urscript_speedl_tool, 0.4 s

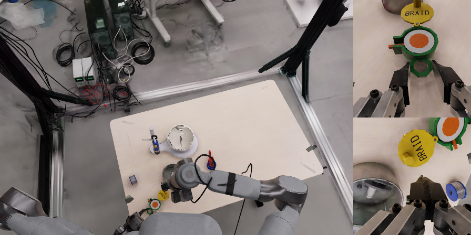R -36 1232 280, -38 92 8, -88 -32 -36, 4. L -97 1280 182, 49 62 61, 78 1 -63, 27. Camera 1315, 2 89 46, 100 -2 0

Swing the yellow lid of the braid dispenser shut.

speedl(in_tool([-0.002, -0.004, -0.001, 0.01, 0.00, -0.01]), a=5) # right
rq_move(246) # right
speedl(in_tool([0.000, -0.002, -0.004, 0.00, -0.01, 0.00]), a=5) # left
rq_move(255) # left
